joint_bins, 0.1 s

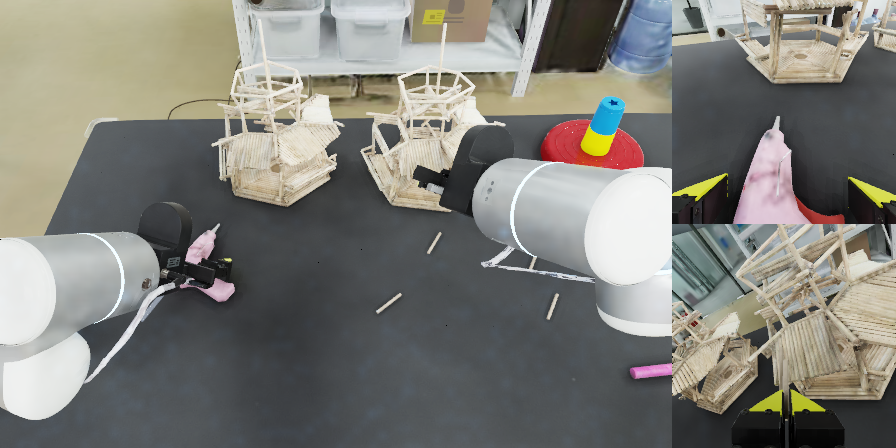R joints -27 -56 27 106 -152 55 120, 684 -77 122, 75 37 -55, 6 -86 -50, 3. L joints -10 -52 44 108 42 117 -4, 627 265 16, 66 -25 -71, -34 -94 0, 85. Camera 94 41 690, 67 2 -74, 0 -100 -2

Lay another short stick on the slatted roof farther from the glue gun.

127 126 129 125 127 131 128 1 128 128 128 128 128 128 128 255
